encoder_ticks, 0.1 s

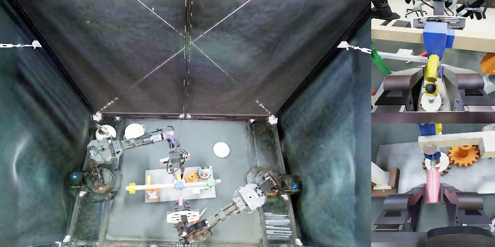R joints 30 38 -28 -42 94 -59, -118 17 126, 68 14 -72, 8 -99 -11, 19. L joints 24 18 0 -60 89 109, -10 29 206, -86 -20 -47, -24 97 2, 17. Camera -232 12 1256, 45 -1 -90, 1 -100 2
2389,2481,1733,1576,3123,1374,19,2327,2257,2053,1360,3065,3290,17

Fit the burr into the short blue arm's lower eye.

2381,2460,1749,1571,3115,1372,0,2324,2264,2049,1361,3067,3294,2
